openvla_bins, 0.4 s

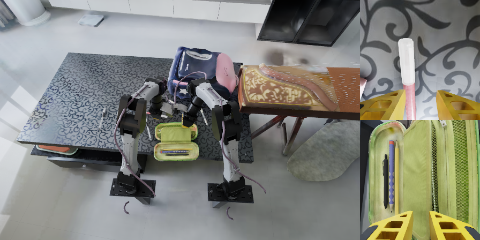R 20 24 967, -43 76 49, -2 -55 84, 14. L -122 -31 1076, -1 55 83, -25 81 -54, 27. Camera 936, -1 -52 -86

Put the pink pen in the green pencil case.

128 128 128 128 128 128 36 121 124 131 128 130 130 74
